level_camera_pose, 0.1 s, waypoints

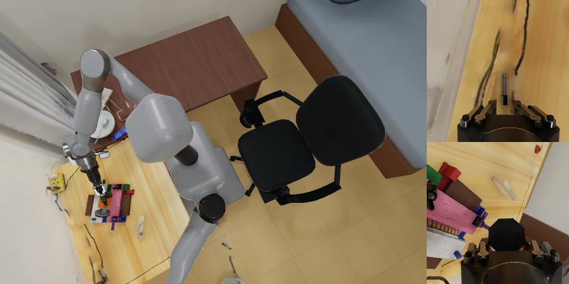R -512 1020 30, 18 60 -78, 57 -71 -41, 52. L -552 1195 -341, -14 97 18, 78 -1 63, 24. Camera 1188, 0 95 31, 100 0 0
R372755257518560422557429459052 L362799165486597518578499563024

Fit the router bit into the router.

R372755257518560422557429459011 L362799165485597518578500563023
